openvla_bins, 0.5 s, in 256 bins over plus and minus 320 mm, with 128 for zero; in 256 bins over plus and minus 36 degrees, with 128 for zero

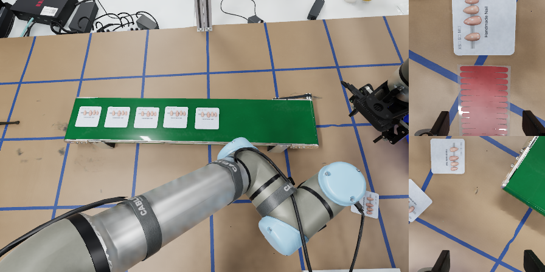R 418 -23 689, 4 41 91, -50 -78 38, 83. L 249 206 740, 5 41 91, 49 78 -37, 79. Camera 811, -5 -40 -91

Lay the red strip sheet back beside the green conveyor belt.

128 128 128 128 128 128 241 128 128 129 128 128 128 230
